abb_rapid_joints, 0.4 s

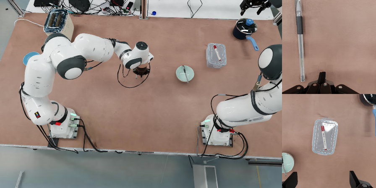R joints 1 0 -8 -92 -2 89 -11, 539 -600 459, -4 -4 -100, 7 -100 3, 89. L joints -56 35 -1 -108 0 142 -57, 355 3 29, 0 0 -100, 2 -100 0, 1. Camera -249 -24 1133, 38 2 -93, 5 -100 0
T_ROB_R: MoveAbsJ [1.1,0.2,-8.2,-91.9,-1.6,89.3,-10.7], vmax, fine, tool0;
T_ROB_R: g_MoveTo 88.8;
T_ROB_L: MoveAbsJ [-55.7,35.4,-1.4,-107.6,0.2,142.1,-57.3], vmax, fine, tool0;
T_ROB_L: g_MoveTo 0.9;

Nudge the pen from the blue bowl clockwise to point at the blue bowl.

T_ROB_L: MoveAbsJ [-52.5,32.6,-1.4,-114.8,0.2,146.4,-53.9], vmax, fine, tool0;
T_ROB_L: g_MoveTo 0.5;
